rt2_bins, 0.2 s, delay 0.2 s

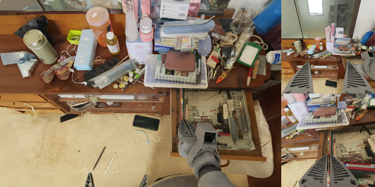R 531 68 46, 70 11 -71, 0 -99 -15, 5. L 338 266 269, 93 2 -37, 2 -100 1, 119. Camera 370 192 717, 38 7 -92, 5 -100 -5

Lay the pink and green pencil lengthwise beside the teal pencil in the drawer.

0 128 128 128 128 128 128 255 128 128 128 128 128 128 2
